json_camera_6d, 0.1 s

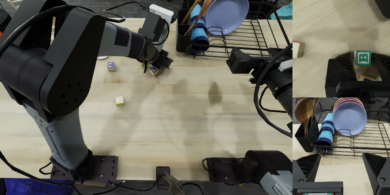R 304 -134 395, 0 -78 63, 100 0 0, 92. L 59 -168 628, 34 -10 94, 82 51 -24, 48. Camera 526, 0 -41 -91
{"right": {"position": [0.304, -0.134, 0.395], "rotation": [0.006, -0.628, -0.778, 1.000, 0.005, 0.003], "gripper": 0.092}, "left": {"position": [0.059, -0.168, 0.628], "rotation": [0.456, -0.852, -0.257, 0.824, 0.514, -0.241], "gripper": 0.048}}

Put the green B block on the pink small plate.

{"right": {"position": [0.304, -0.134, 0.395], "rotation": [0.006, -0.626, -0.779, 1.000, 0.005, 0.003], "gripper": 0.092}, "left": {"position": [0.058, -0.164, 0.632], "rotation": [0.456, -0.852, -0.258, 0.823, 0.514, -0.241], "gripper": 0.035}}
